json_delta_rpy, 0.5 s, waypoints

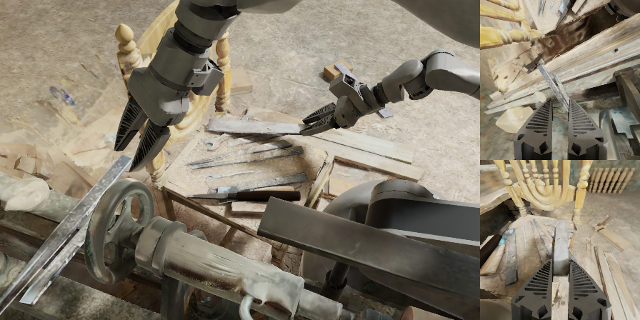R 435 -273 71, 71 5 -70, 7 -100 0, 40. L 659 249 423, 42 33 -85, -83 52 -21, 41. Camera 316 634 981, 22 -60 -77, -94 -34 0

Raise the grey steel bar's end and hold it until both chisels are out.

{"right": {"position": {"x": 3.7, "y": -2.3, "z": 5.2}, "rotation": {"roll": -0.2, "pitch": -0.5, "yaw": 0.1}, "grip": 0.00}, "left": {"position": {"x": -0.2, "y": -0.2, "z": 0.0}, "rotation": {"roll": 0.0, "pitch": 0.0, "yaw": -0.1}, "grip": 0.35}}
